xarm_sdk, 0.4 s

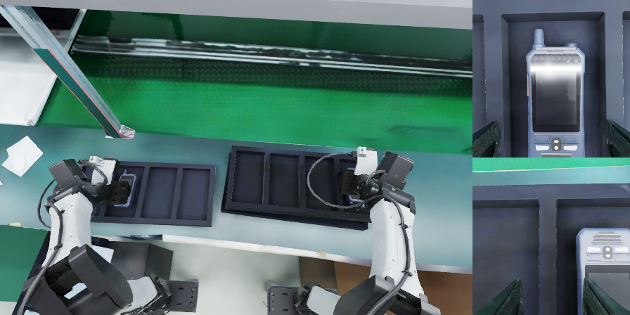R 356 -334 132, 56 1 -83, -2 -100 -2, 43. L 295 388 76, 42 0 -91, 1 -100 0, 73. Camera 76 11 837, 42 0 -91, 5 -100 2
right.set_servo_cartesian([356.5, -333.7, 131.9, -178.4, -33.8, -2.2])
right.set_gripper_position(369)
left.set_servo_cartesian([295.1, 387.9, 75.7, 179.8, -25.0, 0.8])
left.set_gripper_position(633)

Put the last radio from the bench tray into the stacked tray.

right.set_servo_cartesian([352.2, -332.4, 126.6, -179.7, -34.0, -2.2])
right.set_gripper_position(329)
left.set_servo_cartesian([295.4, 386.3, 69.3, 179.8, -23.7, 1.1])
left.set_gripper_position(631)
